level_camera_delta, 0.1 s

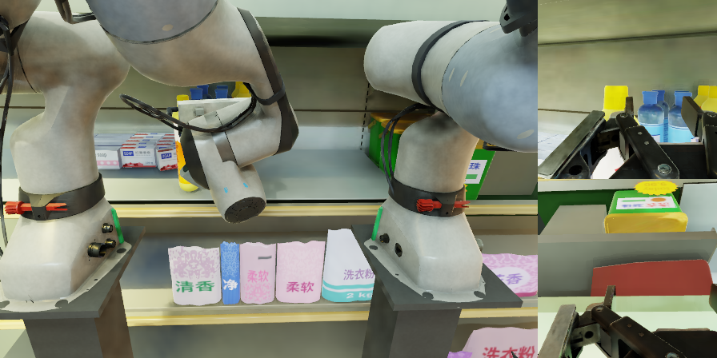R 482 -42 699, -1 86 50, -100 1 -4, 88. L -146 152 789, -33 -31 89, 94 -2 34, 51. Camera 369, 1 38 92, 100 -2 0

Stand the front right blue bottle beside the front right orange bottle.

L529492542497499502515
